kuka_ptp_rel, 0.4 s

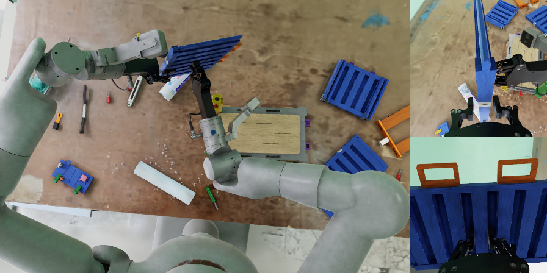R joints 115 11 -123 -109 -110 -34 66, 527 100 359, 90 42 12, 1 27 -96, 21. L joints -138 50 124 -83 -79 35 -54, 510 164 402, 37 -62 -69, -90 -41 -12, 32. Camera 265 32 1150, 12 2 -99, 16 -99 0

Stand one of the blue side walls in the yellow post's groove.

R: GRIP(0.0)
L: PTP_REL {A1 0.62, A2 -0.36, A3 -0.12, A4 -0.03, A5 -0.35, A6 -0.20, A7 0.73}
L: GRIP(32.0)
